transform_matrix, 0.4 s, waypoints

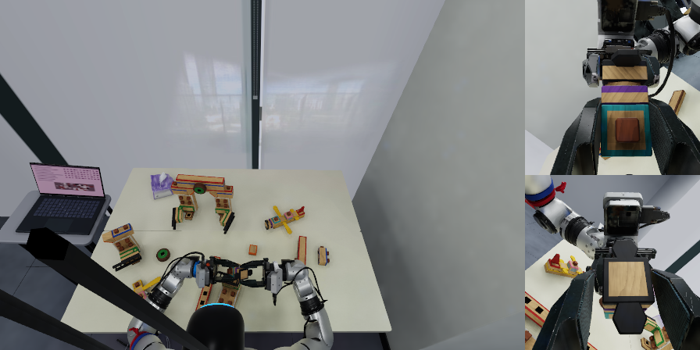R 237 -37 246, -6 100 8, 74 -1 67, 41. L 250 -16 235, -12 -99 7, -76 4 -65, 31. Camera -62 -68 1000, 68 -4 -73, -3 -100 2
right matrix: -0.669 0.741 -0.056 0.237 -0.098 -0.013 0.995 -0.037 0.737 0.671 0.081 0.246; gripper: 0.041
left matrix: -0.640 -0.760 -0.118 0.250 0.133 0.042 -0.990 -0.016 0.757 -0.649 0.074 0.235; gripper: 0.031

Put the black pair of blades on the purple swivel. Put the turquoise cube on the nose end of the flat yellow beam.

right matrix: -0.666 0.743 -0.060 0.226 -0.108 -0.016 0.994 -0.071 0.738 0.669 0.091 0.258; gripper: 0.042
left matrix: -0.640 -0.760 -0.117 0.250 0.128 0.045 -0.991 -0.015 0.758 -0.649 0.069 0.233; gripper: 0.000
